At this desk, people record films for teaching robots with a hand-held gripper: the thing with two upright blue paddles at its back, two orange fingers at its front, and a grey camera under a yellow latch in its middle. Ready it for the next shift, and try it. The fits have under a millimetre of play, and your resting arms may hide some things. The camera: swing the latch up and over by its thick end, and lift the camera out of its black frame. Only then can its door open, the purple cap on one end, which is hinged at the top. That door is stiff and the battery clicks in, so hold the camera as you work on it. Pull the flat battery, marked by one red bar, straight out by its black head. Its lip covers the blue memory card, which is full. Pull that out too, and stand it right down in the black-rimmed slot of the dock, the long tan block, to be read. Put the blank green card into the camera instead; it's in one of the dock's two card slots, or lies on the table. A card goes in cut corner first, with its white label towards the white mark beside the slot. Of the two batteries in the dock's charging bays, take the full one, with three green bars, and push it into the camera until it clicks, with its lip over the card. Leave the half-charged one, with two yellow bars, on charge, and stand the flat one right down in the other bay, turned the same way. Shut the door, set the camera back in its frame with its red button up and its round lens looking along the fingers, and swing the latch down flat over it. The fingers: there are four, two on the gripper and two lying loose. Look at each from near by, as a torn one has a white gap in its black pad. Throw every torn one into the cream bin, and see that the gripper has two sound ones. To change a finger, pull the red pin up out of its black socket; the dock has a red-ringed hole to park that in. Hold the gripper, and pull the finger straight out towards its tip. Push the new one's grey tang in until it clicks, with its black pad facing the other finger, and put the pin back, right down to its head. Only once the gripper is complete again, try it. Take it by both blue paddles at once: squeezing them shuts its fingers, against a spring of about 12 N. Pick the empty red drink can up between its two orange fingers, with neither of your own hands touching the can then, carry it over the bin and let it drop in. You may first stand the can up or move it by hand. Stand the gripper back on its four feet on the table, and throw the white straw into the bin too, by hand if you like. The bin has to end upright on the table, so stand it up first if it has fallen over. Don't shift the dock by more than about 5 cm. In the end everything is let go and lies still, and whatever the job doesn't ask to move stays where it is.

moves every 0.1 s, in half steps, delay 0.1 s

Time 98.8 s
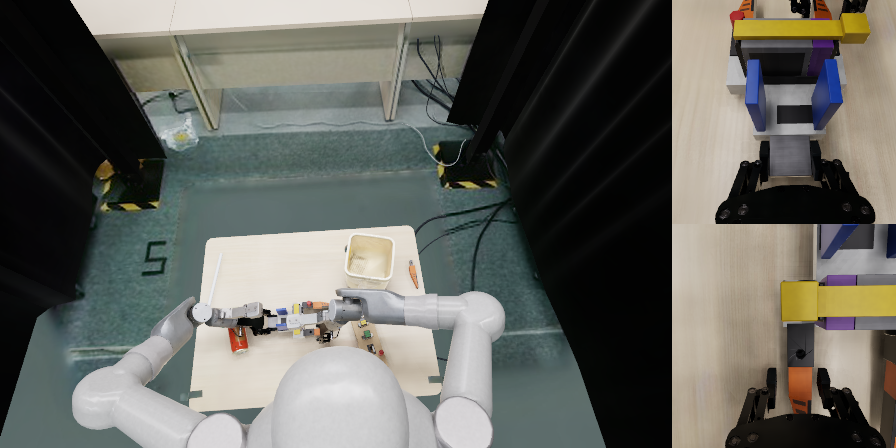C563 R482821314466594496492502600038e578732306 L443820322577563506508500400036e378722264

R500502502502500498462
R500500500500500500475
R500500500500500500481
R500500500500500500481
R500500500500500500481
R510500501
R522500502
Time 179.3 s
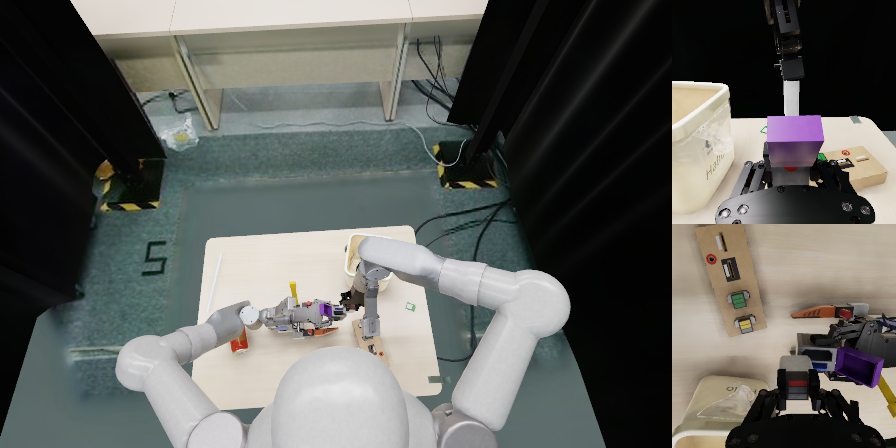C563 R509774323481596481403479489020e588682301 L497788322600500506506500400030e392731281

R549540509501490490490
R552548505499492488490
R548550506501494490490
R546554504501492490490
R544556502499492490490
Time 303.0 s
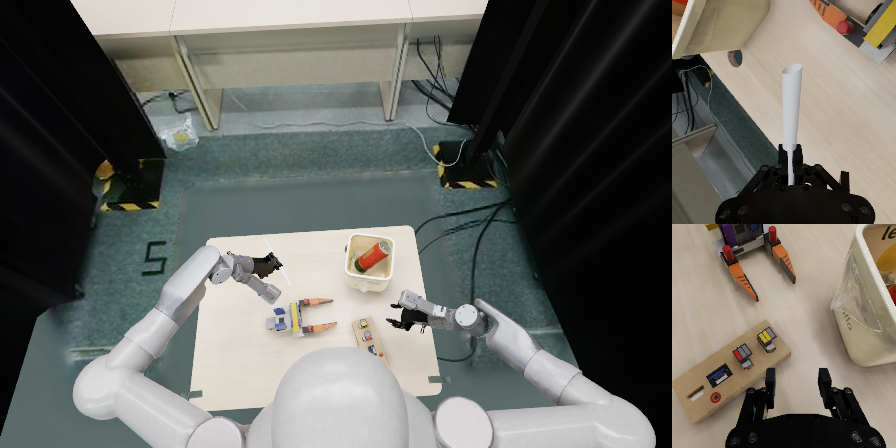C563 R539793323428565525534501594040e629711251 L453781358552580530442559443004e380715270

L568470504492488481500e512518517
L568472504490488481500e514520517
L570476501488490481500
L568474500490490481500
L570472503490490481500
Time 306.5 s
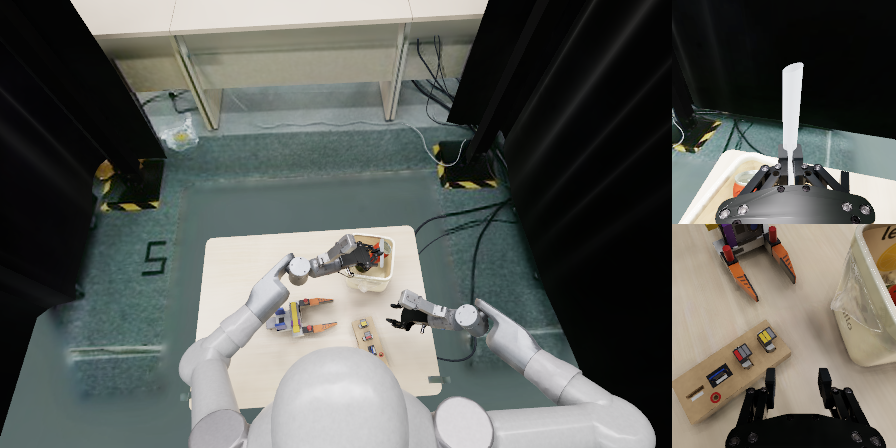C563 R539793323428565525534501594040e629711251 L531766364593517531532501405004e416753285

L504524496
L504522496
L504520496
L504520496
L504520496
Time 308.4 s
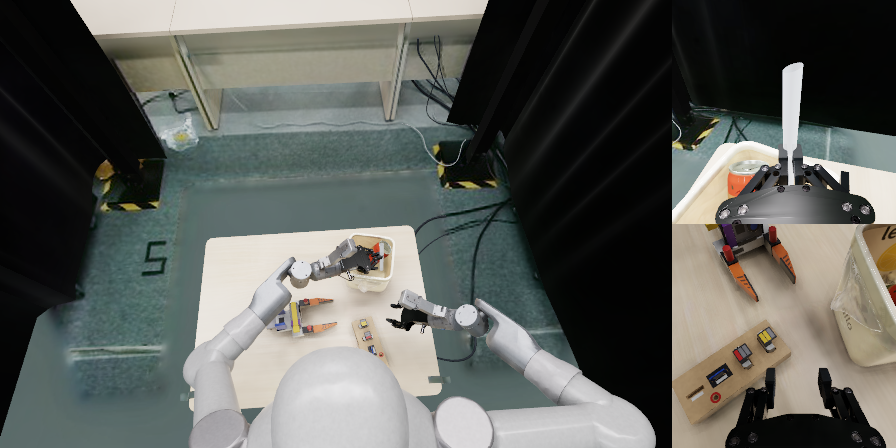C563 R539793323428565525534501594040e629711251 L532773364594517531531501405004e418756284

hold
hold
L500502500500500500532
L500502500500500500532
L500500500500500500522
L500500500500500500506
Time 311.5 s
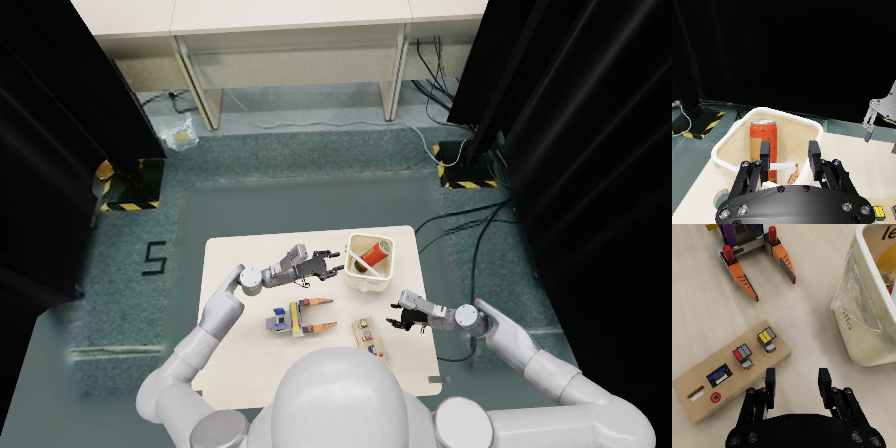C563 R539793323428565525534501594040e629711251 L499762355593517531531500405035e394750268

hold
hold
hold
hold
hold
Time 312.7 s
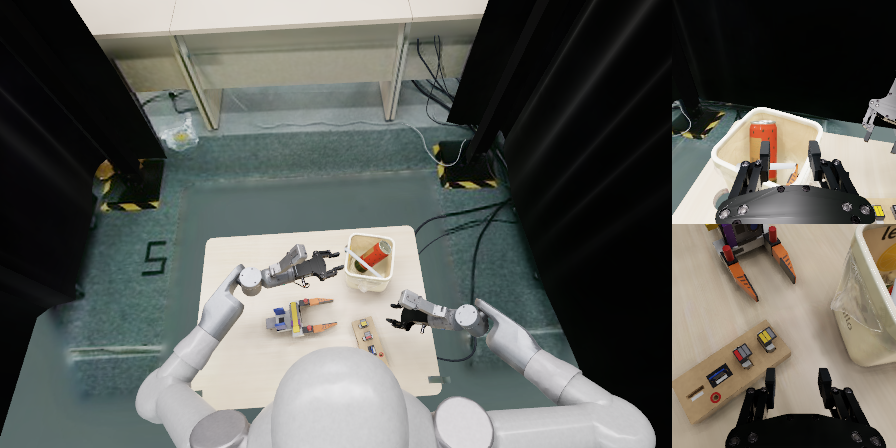C563 R539793323428565525534501594040e629711251 L499762355594517531531500405035e393750268

done
